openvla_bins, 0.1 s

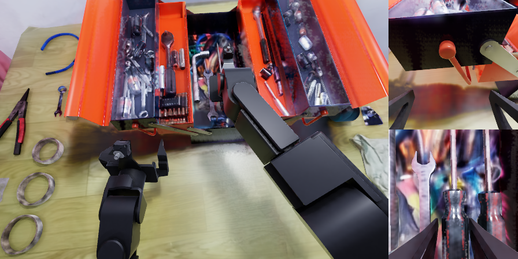R 91 -116 585, -1 -6 100, 100 -4 1, 41. L -134 36 475, 1 -70 71, 100 1 0, 99. Camera 556, 0 -40 -92

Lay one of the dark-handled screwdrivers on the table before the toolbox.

128 128 128 128 128 128 104 128 128 128 128 128 128 253
